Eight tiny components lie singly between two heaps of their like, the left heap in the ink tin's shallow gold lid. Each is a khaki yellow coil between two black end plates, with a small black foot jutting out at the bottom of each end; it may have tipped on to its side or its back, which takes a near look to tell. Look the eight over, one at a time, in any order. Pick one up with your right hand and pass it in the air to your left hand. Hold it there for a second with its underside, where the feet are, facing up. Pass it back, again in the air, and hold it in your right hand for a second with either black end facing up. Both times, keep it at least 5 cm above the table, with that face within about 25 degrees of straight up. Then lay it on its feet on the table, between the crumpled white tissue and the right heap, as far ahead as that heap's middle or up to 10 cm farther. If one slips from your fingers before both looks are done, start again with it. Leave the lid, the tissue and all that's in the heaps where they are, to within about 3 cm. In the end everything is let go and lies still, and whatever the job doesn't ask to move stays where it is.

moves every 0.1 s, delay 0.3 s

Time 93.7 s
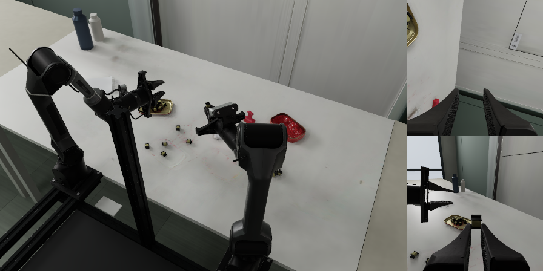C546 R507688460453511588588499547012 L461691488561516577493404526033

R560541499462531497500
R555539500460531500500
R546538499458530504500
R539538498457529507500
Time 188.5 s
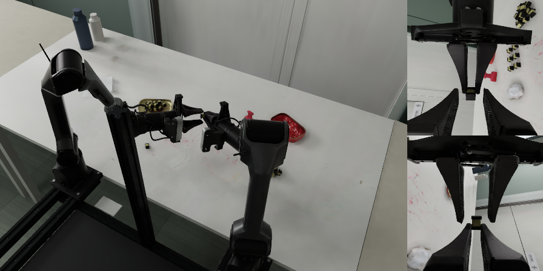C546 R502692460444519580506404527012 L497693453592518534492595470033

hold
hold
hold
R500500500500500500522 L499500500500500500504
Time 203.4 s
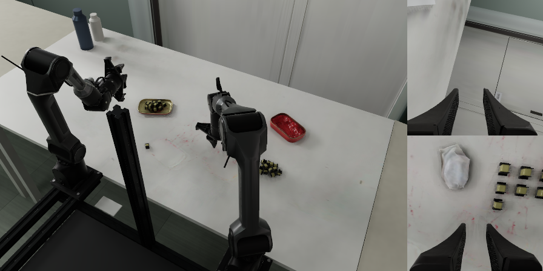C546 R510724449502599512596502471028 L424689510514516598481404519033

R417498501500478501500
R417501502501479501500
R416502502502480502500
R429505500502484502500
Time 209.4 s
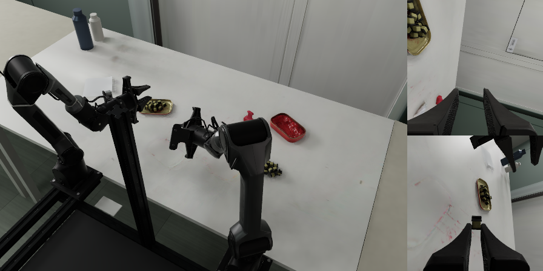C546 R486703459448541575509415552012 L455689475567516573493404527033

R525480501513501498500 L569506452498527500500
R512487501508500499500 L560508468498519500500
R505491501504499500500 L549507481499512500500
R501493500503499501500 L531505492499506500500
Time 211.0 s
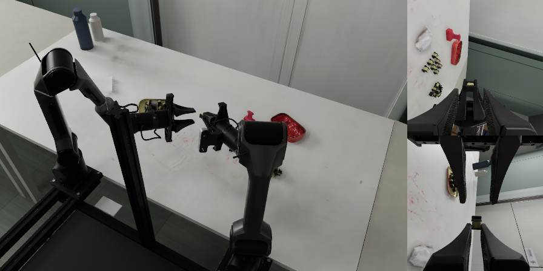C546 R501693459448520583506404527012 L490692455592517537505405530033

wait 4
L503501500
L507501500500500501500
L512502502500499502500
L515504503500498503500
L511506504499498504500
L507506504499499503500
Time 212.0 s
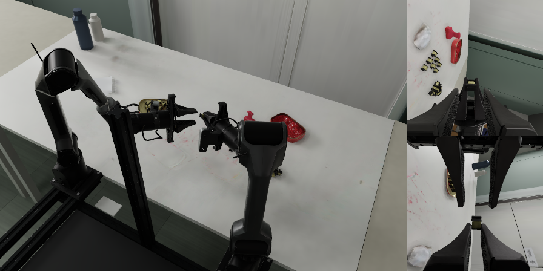C546 R501692459448520583506404527012 L492692455592516536505405529033

L502505503
L500504502
L499504502
L499504502
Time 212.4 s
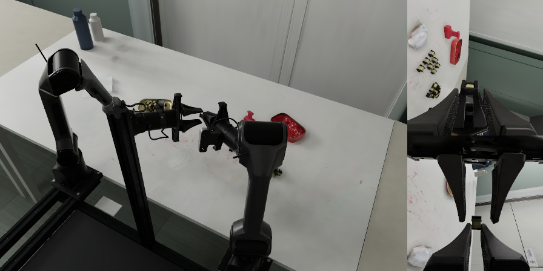C546 R501692459448520583506404527012 L496692455592517536506405530033

L499504501
L499504501
L499503501
L499502501
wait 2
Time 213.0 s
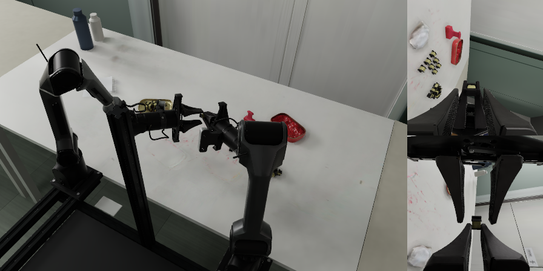C546 R501692459448520583506404527012 L496693455591518536507405530033

hold
hold
L500500501501499500474
L500500500501499500474
L500500500501500500487
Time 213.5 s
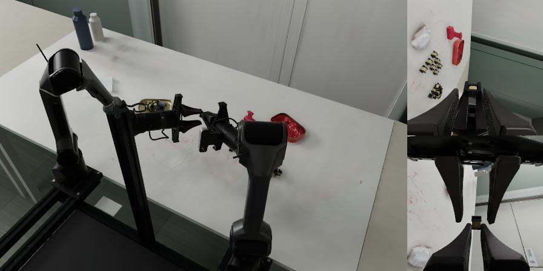C546 R501692459448520583506404527012 L496693456591519536508405530033

hold
hold
hold
R499500500500500500522 L500500500500500501504
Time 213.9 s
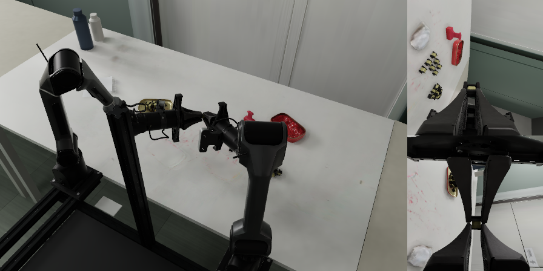C546 R501692459448520583506404527012 L496693456591519537507405530012

R499500500500500500522 L499500500
R500500500500500500513 L496500499
L494499498
L489499497515503506500
L485497496530505511500
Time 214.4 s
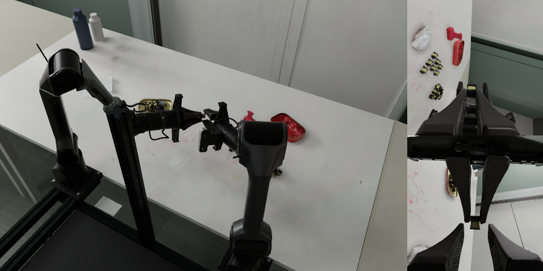C546 R501692459448520583506404527033 L496694456591519537508405530012

L487495497545508515500
L491494498553510518500
L494493498557511519500
L496492499559512519500
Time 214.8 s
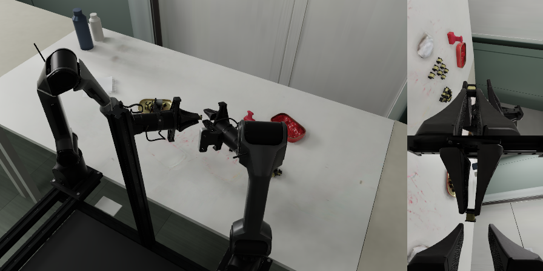C546 R501692459448520583506404527034 L492695455590521537521402504012

L497493499559512519500
L498493499559512519500
L498492499556511517500
L498493499553510516500
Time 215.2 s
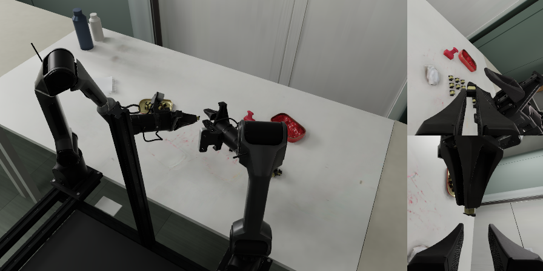C546 R501692459448520583506404527034 L491694454591521536540429442012

L499493499540508512500
L499494499528505508500
L499494500514503503500
L499494500506501500500
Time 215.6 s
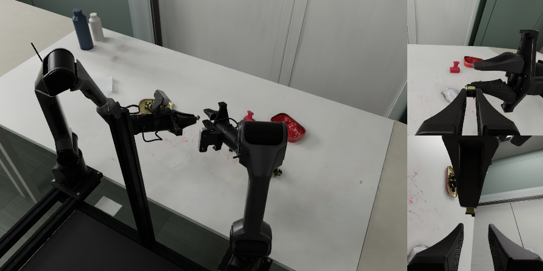C546 R501692459448520583506404527034 L491693453591520535538484409012

L499494499
L499494499
L499494500
L499494500
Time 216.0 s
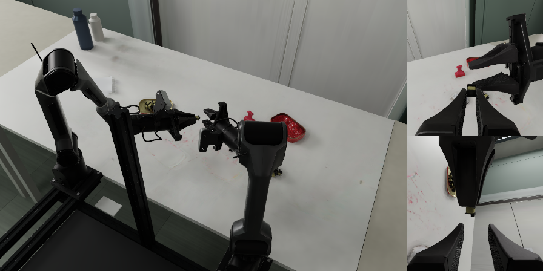C546 R501692459448520583506404527034 L491693453591520535536496407012

L499495499
L499496499
L500498500
hold
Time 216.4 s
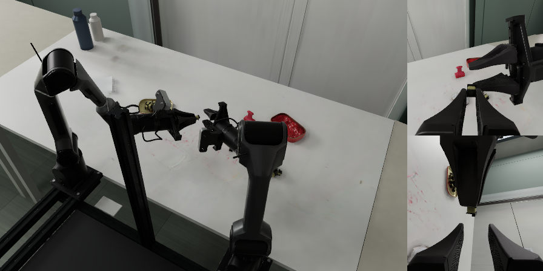C546 R501692459448520583506404527034 L491692453592519535536497407012

hold
hold
hold
hold
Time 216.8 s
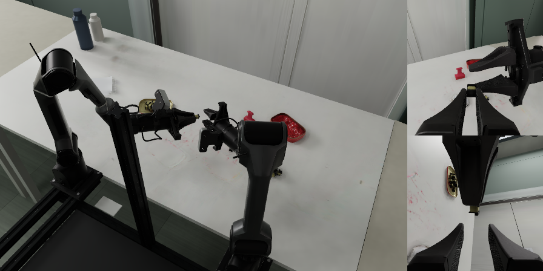C546 R501692459448520583506404527034 L491692453592518535536496407012

hold
hold
hold
hold
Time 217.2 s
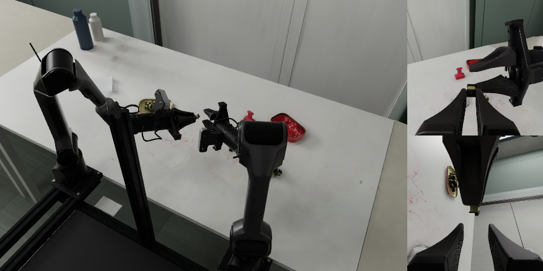C546 R501692459448520583506404527034 L491692453592518535536496407012

hold
hold
hold
hold
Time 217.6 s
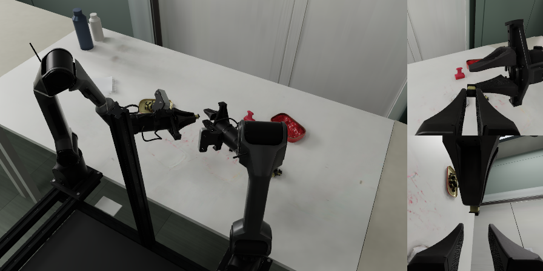C546 R501692459448520583506404527034 L491692453592518535536496407012

L500500500495499498500
L500500500490498496500
L500500500477495491500
L500499499465493487500
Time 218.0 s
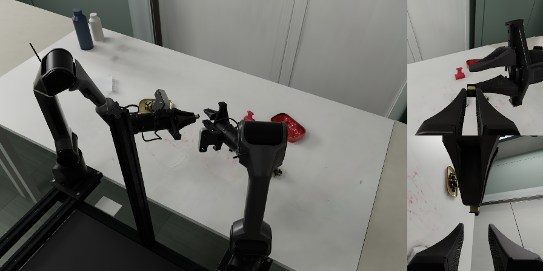C546 R501692459448520583506404527034 L491691453592518535537495407012

L501500499454491483500
L501500498448490481500
L502499499445490479500
L503499499444489479500
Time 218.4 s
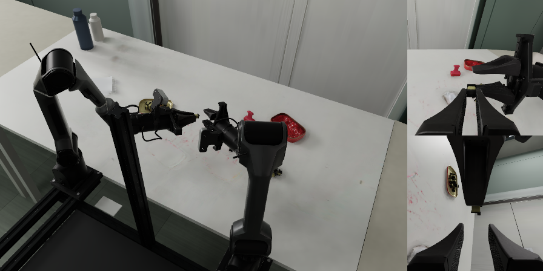C546 R501692459448520583506404527034 L491691453591517537541460418012

L504499499444489478500
L505499500444489479500
L508500501445489479500
L510502501446489479500
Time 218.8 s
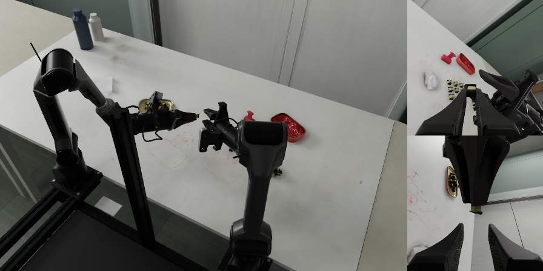C546 R501692459448520583506404527034 L491691454591517539532412465012

L511504502463493486500
L512506503479496493500
L510505502492499498500
L507504501
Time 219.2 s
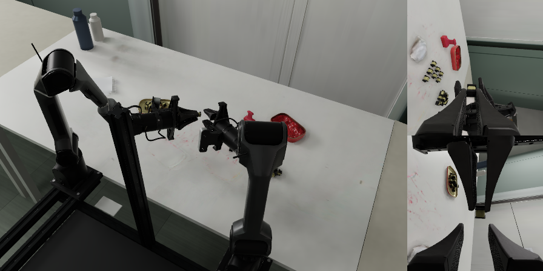C546 R501692459448520583506404527034 L493692455590517541508403523012

L504504501
L503504500
L502503500
L502503500
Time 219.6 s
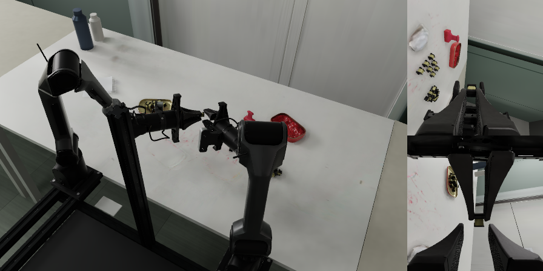C546 R501692459448520583506404527034 L495692456590517541504405530012

L502503500
L502502500
L501502499
hold
L500502499
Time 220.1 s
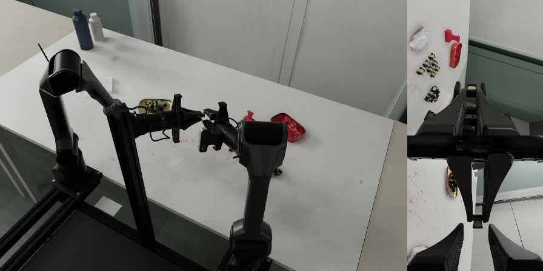C546 R501692459448520583506404527034 L495693456589517541505405530012

hold
hold
hold
hold
hold
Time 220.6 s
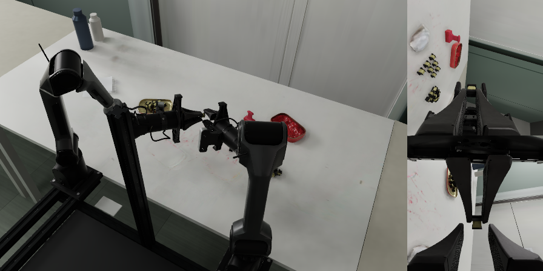C546 R501692459448520583506404527034 L495693456589518541505405530012

R500500500500500500475
R500500500500500500474
R500500500500500500487
hold
hold
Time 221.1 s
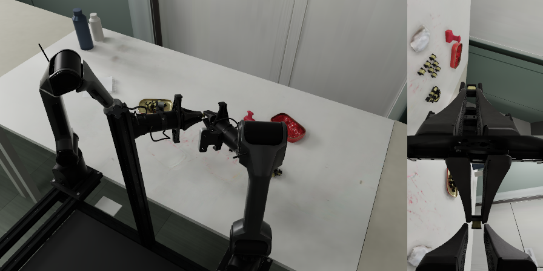C546 R501692459448520583506404527012 L495693456589518541506405530012

hold
R500500499500500500504 L500500500500500500522
L499500500500500500522
L494499498500500500513
L490498496
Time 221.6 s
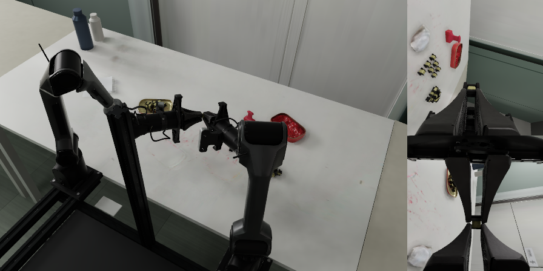C546 R501692459448520583506404527012 L495693456589518541506405530021

L478496491500501501500
L468493486
R500499500498501504500 L475495489
R500497500496502509500 L485498493
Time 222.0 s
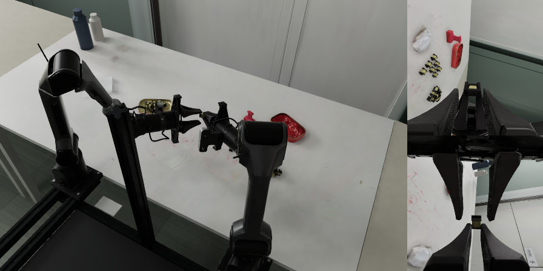C546 R501692459448520583506404527012 L493693455589518541506405530033

R500494500490504521500 L494499497
R501492500485506532500 L496499498
R501490500479508543500 L497499499
R501491500476508549500 L497499499
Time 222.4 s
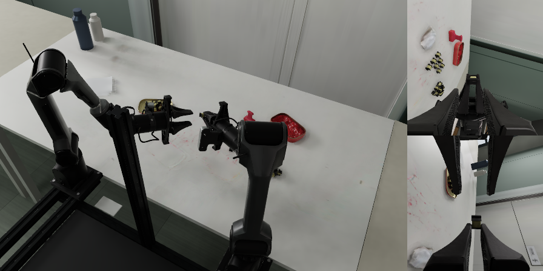C546 R502692460448519583514406531012 L487691452590519540507405530033

R501491500475508552500 L497500499
R500492499475507554500 L498500499
R500492499477506550500
R500491499479504547500
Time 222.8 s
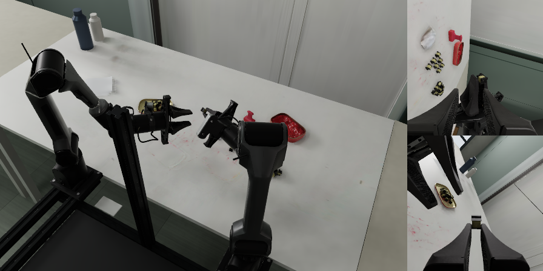C546 R503689461448515584560435548012 L487691452590519540507405530033

R500492499485503535500
R500494498489502525500
R499497498494501513500
R499499498497500506500
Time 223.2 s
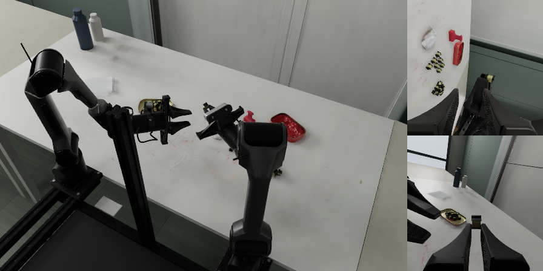C546 R504687461449509585584487552012 L486691452590519540507405530033

R499501498
R499501499
R499501498
R498501498
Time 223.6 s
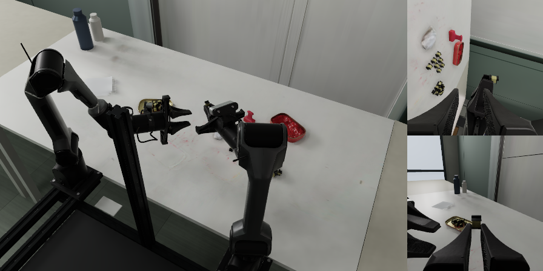C546 R504687461449508586586499551012 L486691452590519540507405530033

R499502499
R499502499
hold
hold
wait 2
